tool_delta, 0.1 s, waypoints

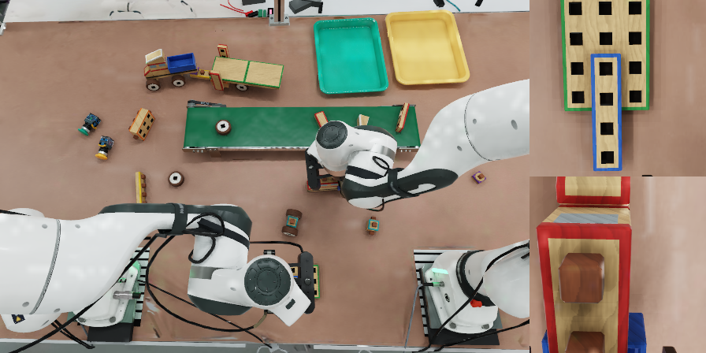R 216 971 304, 26 97 0, -6 2 100, 74. L -20 847 -2, 0 100 0, 0 0 -100, 53. Camera 1024, -4 95 31, 100 4 0

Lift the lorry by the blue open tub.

R500499503499500499500 L501500500500500500501
